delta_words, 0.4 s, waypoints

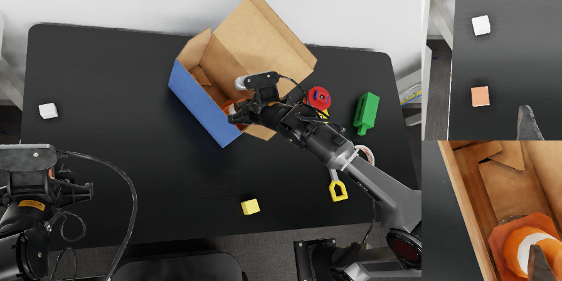R 255 678 273, -19 86 47, 93 0 37, 27. L -131 581 80, -4 82 56, 100 0 7, 38. Camera 850, 24 94 25, 97 -25 0

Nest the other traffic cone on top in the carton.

R left 1 down 10 near 2 tipaway 0 open 19 L right 0 open 1
